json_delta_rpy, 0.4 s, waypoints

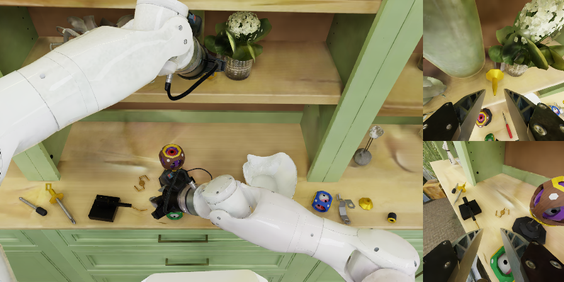R 486 120 94, 46 61 -64, 77 -64 -5, 35. L 627 -1 430, 68 -21 -71, -30 -96 0, 34. Camera 2 2 909, 65 -4 -76, -3 -100 2

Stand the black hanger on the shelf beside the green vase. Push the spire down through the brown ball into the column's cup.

{"right": {"position": {"x": 3.9, "y": 121.7, "z": -8.8}, "rotation": {"roll": -1.2, "pitch": -1.8, "yaw": 28.4}, "grip": 0.41}, "left": {"grip": 0.39}}
